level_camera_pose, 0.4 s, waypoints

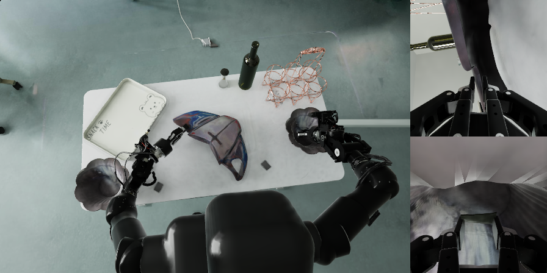R 451 1125 387, -3 92 40, -100 0 -8, 38. L -102 1091 396, 66 18 73, -22 97 -5, 14. Camera 1166, -1 95 31, 100 1 0
R613781347497592540400500492038 L474773349566518573478597495014

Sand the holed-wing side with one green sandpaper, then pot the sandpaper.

R613783347497591541400500493000 L474775348566522572475597494000
